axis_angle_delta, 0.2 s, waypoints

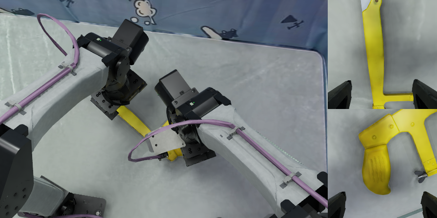R 201 -40 79, 2 2 -100, 88 48 3, 76. L 267 129 89, 1 -2 -100, 83 -56 2, 61. Camera 53 -5 800, 28 4 -96, 15 -99 0

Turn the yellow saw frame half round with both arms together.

right position: -0.5 -0.3 -0.1; rotation: -0.59 0.80 0.06 1.6; gripper: 7.5
left position: -0.6 0.2 -0.2; rotation: 0.52 0.84 0.14 1.7; gripper: 6.1
